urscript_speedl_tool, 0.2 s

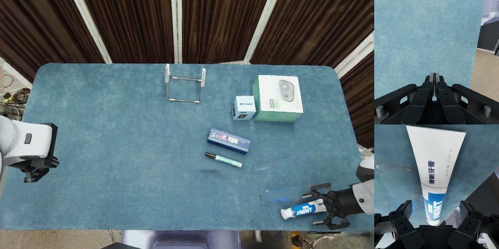R 439 819 15, -60 78 -16, 24 -2 -97, 76. L -354 587 128, 0 100 -1, 6 -1 -100, 1. Camera 853, 1 93 38, 100 -1 0

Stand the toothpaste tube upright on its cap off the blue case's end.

speedl(in_tool([0.000, 0.000, 0.016, 0.00, 0.03, -0.02]), a=5) # right
rq_move(28) # right
speedl(in_tool([0.000, 0.000, 0.000, 0.00, 0.00, 0.00]), a=5) # left
rq_move(255) # left
